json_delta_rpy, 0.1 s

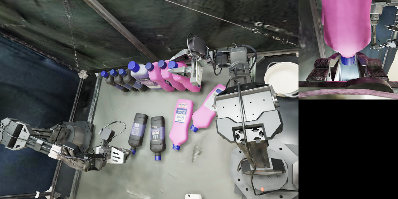R 299 -183 240, -4 100 6, -100 -4 0, 30. L -22 84 68, 30 -2 -95, 3 100 -2, 53. Camera 0 -500 823, 24 54 -81, 16 -84 -51

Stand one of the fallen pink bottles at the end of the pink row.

{"right": {"position": {"x": 1.7, "y": -0.4, "z": -1.0}, "rotation": {"roll": 0.0, "pitch": 0.0, "yaw": -0.2}, "grip": 0.00}, "left": {"position": {"x": -0.4, "y": -0.5, "z": -1.3}, "rotation": {"roll": 0.3, "pitch": -0.4, "yaw": -0.5}, "grip": 0.99}}
